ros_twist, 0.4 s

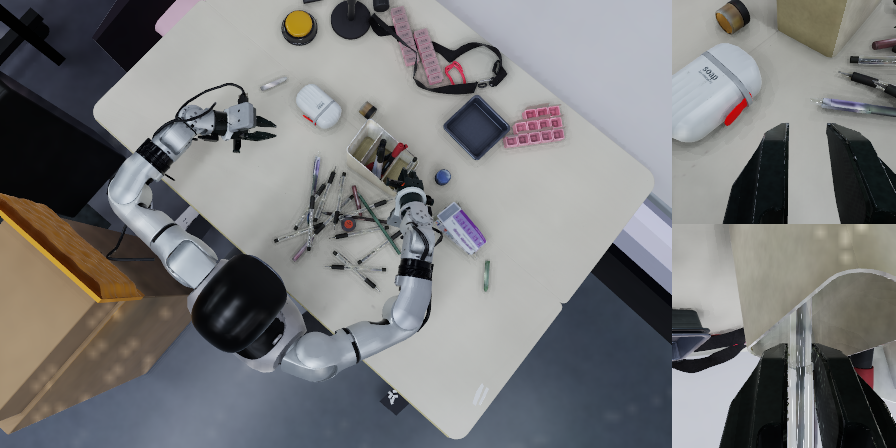R 423 -52 88, 57 47 -67, -48 86 19, 10. L 300 226 133, 55 -66 -51, -77 -64 1, 17. Camera 138 -98 1328, 8 8 -99, 63 -77 -1

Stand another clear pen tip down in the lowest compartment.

right_twist: {linear: {x: 0.001, y: 0.000, z: 0.002}, angular: {x: 0.00, y: -0.01, z: 0.00}}
right_gripper: {position: 0.023}
left_twist: {linear: {x: 0.000, y: 0.000, z: 0.000}, angular: {x: 0.00, y: 0.00, z: 0.00}}
left_gripper: {position: 0.017}
